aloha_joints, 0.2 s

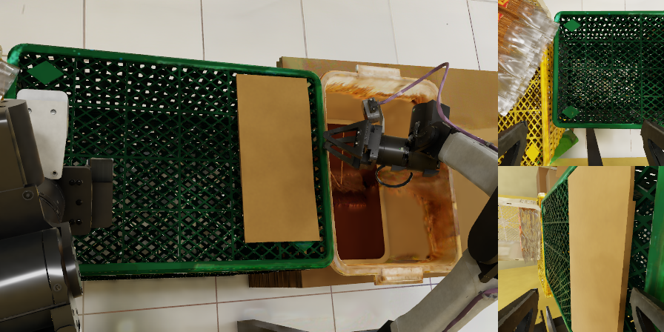R joints -20 127 73 -40 -65 -12, 393 -209 59, 28 86 -42, 0 -43 -90, 72. L joints 12 74 91 -79 6 11, 276 269 322, 47 0 -88, -2 -100 0, 90. Camera 160 211 862, 22 -29 -93, -7 -96 29
[0.204, 1.294, 1.593, -1.381, 0.098, 0.194, 1.00, -0.343, 2.209, 1.278, -0.701, -1.139, -0.203, 0.81]

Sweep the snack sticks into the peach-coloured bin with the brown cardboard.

[0.204, 1.294, 1.593, -1.381, 0.098, 0.194, 1.00, -0.373, 2.142, 1.372, -0.996, -1.133, -0.321, 1.00]
